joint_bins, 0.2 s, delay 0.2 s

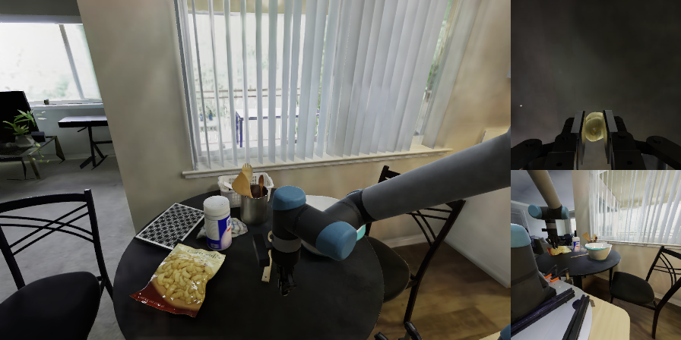R joints -154 -81 123 -133 -90 -59, 355 318 164, 0 0 -100, 100 -10 1, 14. Camera -97 527 744, 88 -25 -41, -27 -96 0

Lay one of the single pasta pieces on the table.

131 150 132 103 128 131 42
